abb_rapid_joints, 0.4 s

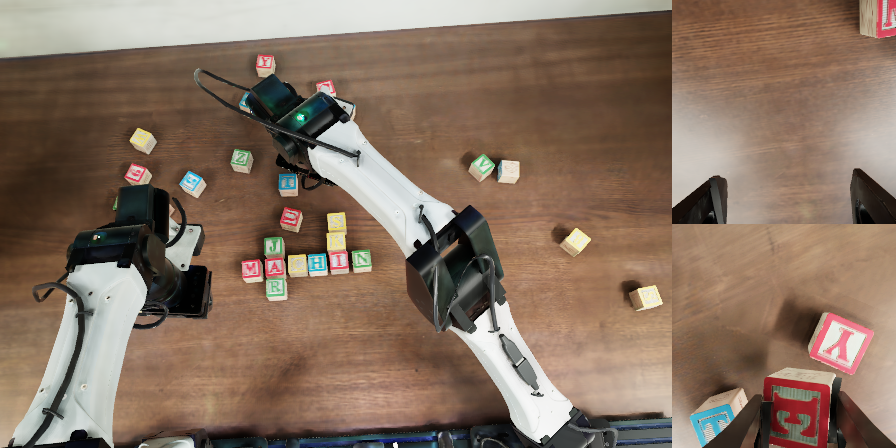R joints 38 145 137 -70 13 60, 453 48 74, 30 -5 -95, -38 -92 -6, 31. L joints 2 80 57 -66 0 8, 225 253 106, -1 -1 -100, -9 -100 1, 60. Camera 47 15 902, 34 2 -94, -5 -100 -4
T_ROB_R: MoveAbsJ [37.5,144.6,136.8,-70.3,13.4,59.7], vmax, fine, tool0;
T_ROB_R: g_MoveTo 31.5;
T_ROB_L: MoveAbsJ [1.6,80.4,56.9,-66.4,0.2,8.2], vmax, fine, tool0;
T_ROB_L: g_MoveTo 59.6;

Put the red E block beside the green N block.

T_ROB_R: MoveAbsJ [35.0,132.0,122.2,-67.4,4.7,37.3], vmax, fine, tool0;
T_ROB_R: g_MoveTo 0.0;
